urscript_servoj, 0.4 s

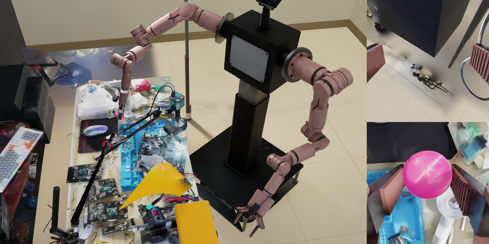R joints -55 53 74 -79 38 96 59, 558 -463 61, 19 -16 -97, -64 -77 0, 46. L joints -82 -99 94 -98 18 42 -25, 583 442 -7, 75 0 -67, 1 -100 1, 81. Torso joints 108. Base. Camera 1385 921 1512, -50 -52 -69, -73 69 0
servoj([-0.9660, 0.9186, 1.2968, -1.3836, 0.6600, 1.6806, 1.0360]) # right
rq_move(110) # right
servoj([-1.4282, -1.7261, 1.6370, -1.7186, 0.3203, 0.7417, -0.4309]) # left
rq_move(0) # left
set_torso([0.108])
set_base([0.000, 0.000, 0.0000])

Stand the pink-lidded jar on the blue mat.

servoj([-0.9428, 0.9022, 1.3030, -1.4181, 0.6750, 1.7243, 1.0480]) # right
rq_move(151) # right
set_base([0.000, 0.000, -0.0006])
